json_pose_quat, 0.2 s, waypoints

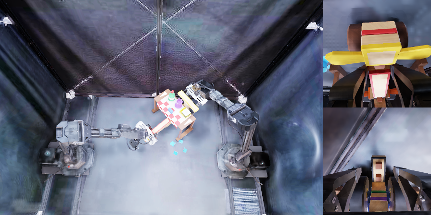R 366 -233 69, 1 1 -100, -77 -63 -1, 60. L 157 18 59, 32 -38 -87, 77 64 0, 31. Camera -228 6 1245, 42 -3 -91, 1 -100 3
{"right": {"position": [0.366, -0.233, 0.069], "rotation": [0.007, -0.903, 0.429, -0.001], "gripper": 0.060}, "left": {"position": [0.157, 0.018, 0.059], "rotation": [0.234, 0.413, 0.874, -0.108], "gripper": 0.031}}

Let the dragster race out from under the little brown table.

{"right": {"position": [0.363, -0.234, 0.044], "rotation": [0.000, -0.901, 0.433, 0.001], "gripper": 0.061}, "left": {"rotation": [0.235, 0.413, 0.873, -0.108], "gripper": 0.018}}
